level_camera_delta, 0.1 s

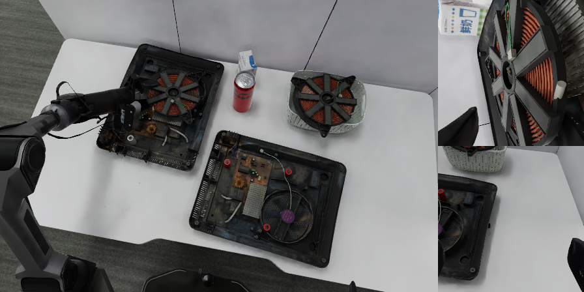R 293 614 -58, 23 50 83, 97 -13 -20, 100. L -189 777 443, 70 53 48, -38 85 -37, 65. Camera 859, 0 94 35, 100 0 0

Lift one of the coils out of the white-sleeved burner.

L500484501502500499472
